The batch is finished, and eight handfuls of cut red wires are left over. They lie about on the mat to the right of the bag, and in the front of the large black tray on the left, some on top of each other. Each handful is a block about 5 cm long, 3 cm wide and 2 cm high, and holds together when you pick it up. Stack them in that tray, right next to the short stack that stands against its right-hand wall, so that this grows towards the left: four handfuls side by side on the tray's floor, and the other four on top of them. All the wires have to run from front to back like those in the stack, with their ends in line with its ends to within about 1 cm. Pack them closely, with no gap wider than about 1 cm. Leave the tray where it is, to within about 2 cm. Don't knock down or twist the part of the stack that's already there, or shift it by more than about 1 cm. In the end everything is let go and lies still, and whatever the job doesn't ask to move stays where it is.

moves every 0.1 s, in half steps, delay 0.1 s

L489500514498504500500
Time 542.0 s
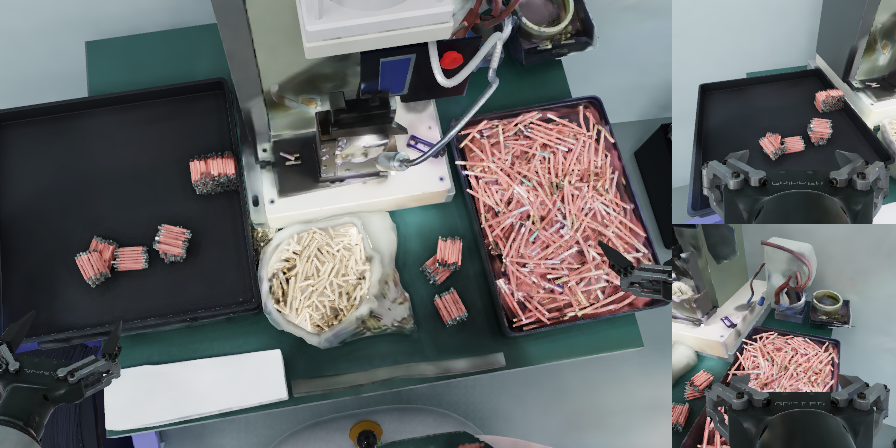C571 R589706323465557574590500543102e610667178 L426707294511559580599497489102e445658150

L476500530496506501500
L469500535489518504489
L474502529483528505489e345452553
L470502529482532507483e337426559
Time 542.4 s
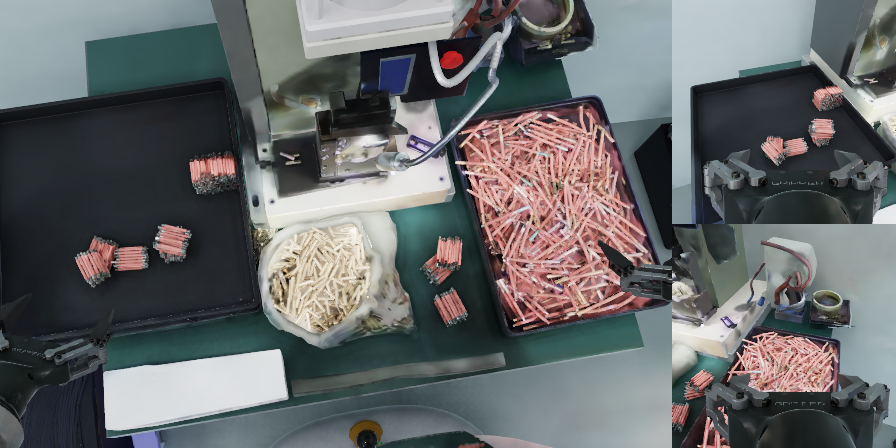C571 R589706323465557574590500543102e610667178 L423707300518564575598497479096e431658156

L471512521480530508489
L473514521480530508485
L475514524482530509490e391422584
L475518526484530511485e401414588
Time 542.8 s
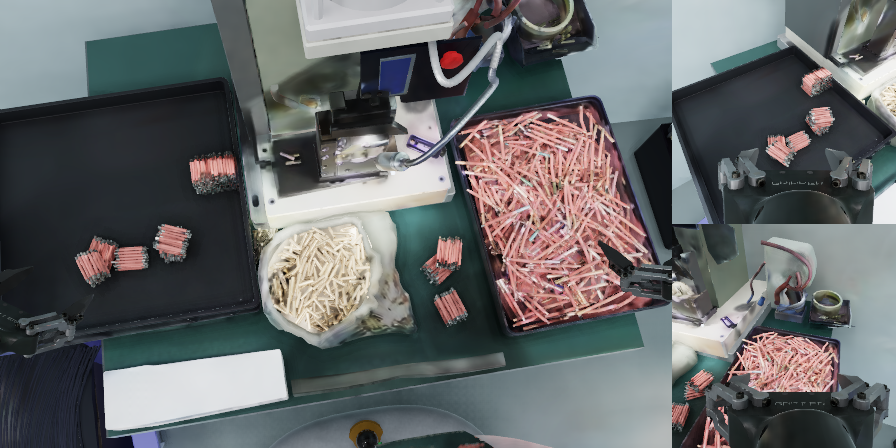C571 R589706323465557574590500543102e610667178 L419708305530574560590497457079e404645170

L480526520484530511490
L486528518484530511488
L489532516483530513492
L493534513485530515495e455438595
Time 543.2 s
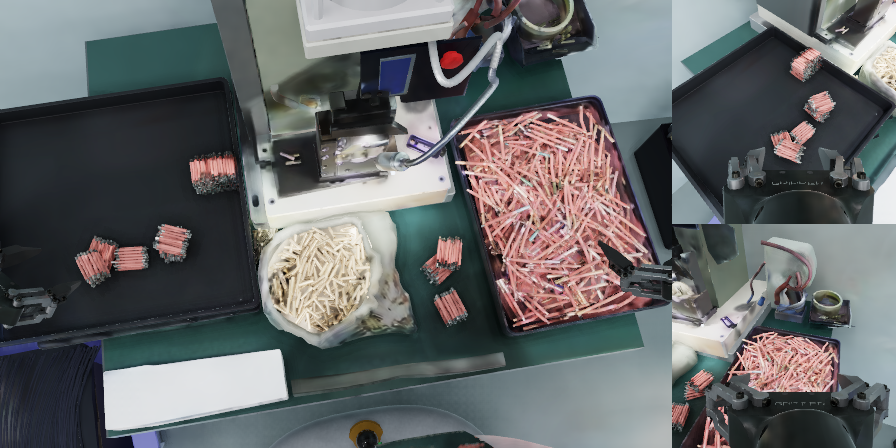C571 R589706323465557574590500543102e610667178 L417712309536582544579498438064e388631189

L496536509485530515500
L501534506487530514500
L499528506489524512500
L500524500492518511500
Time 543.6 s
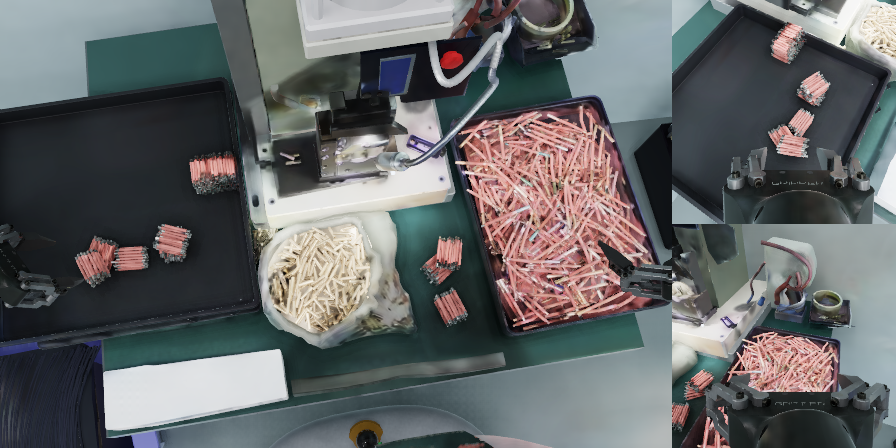C571 R589706323465557574590500543102e610667178 L417718312535589528564499423061e381621206

L502518500494516509500
L504516499495514507500
L502516498495512505500
L502514498497512505500
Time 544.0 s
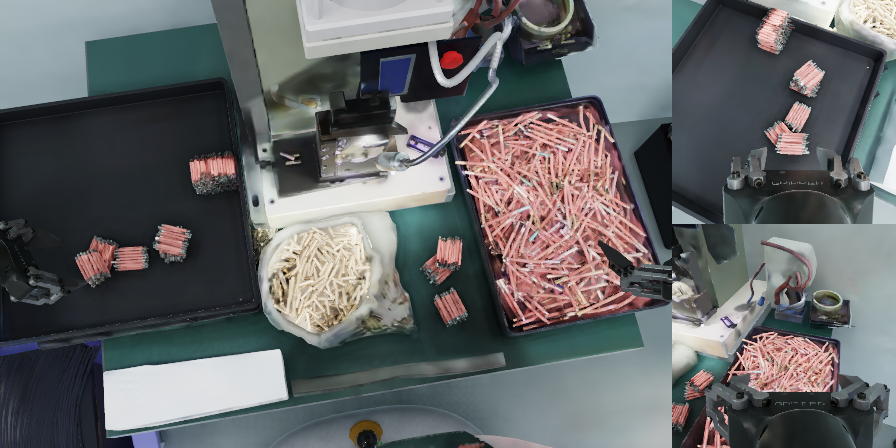C571 R589706323465557574590500543102e610667178 L418722312533592521555500416061e380617215

L500514498496512507500
L504512499497510505500
L502508500497506504500
L498504498
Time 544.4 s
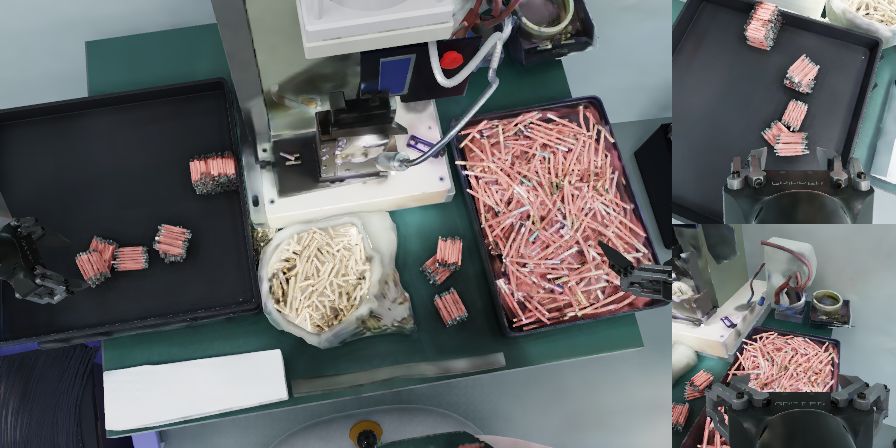C571 R589706323465557574590500543102e610667178 L418724313530594517549500413061e379615220

hold
hold
hold
L504520503500498500500
L507536504500496500500
